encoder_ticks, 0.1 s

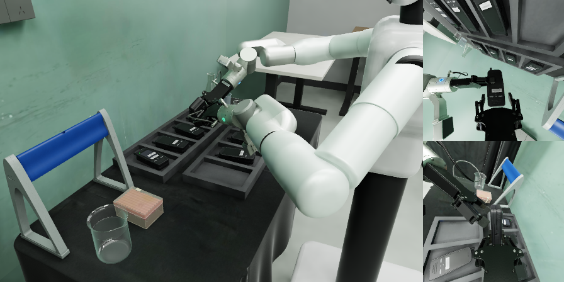R joints 70 30 -79 -73 37 11 35, 549 62 190, 30 80 -52, 93 -12 35, 27. L joints -44 59 64 -115 85 -2 -22, 513 113 218, 81 -49 -31, 29 81 -51, 70. Camera 46 928 650, 41 -76 -50, -88 -47 0
2845,2386,1150,1212,2469,2178,2441,27,1547,2717,2780,739,3014,2030,1799,70

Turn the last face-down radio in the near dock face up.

2845,2386,1150,1212,2469,2178,2441,14,1532,2661,2789,794,3028,2020,1798,71
